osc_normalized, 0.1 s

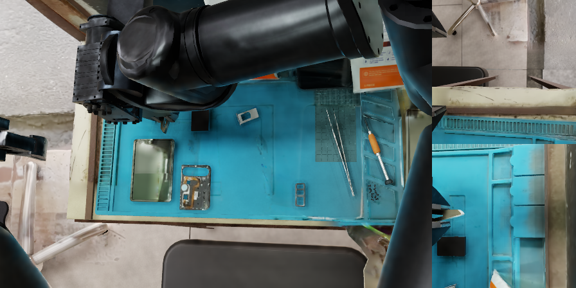R 324 47 48, 0 0 -100, 0 -100 0, 14. L 257 253 93, 0 0 -100, 0 -100 0, 77. Camera 145 -197 726, 18 23 -96, 3 -97 -23

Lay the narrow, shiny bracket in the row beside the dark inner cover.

[0.000, 0.000, 0.000, 0.000, 0.000, 0.000, 0.92, 0.000, 0.000, 0.000, 0.000, 0.000, 0.000, -0.47]
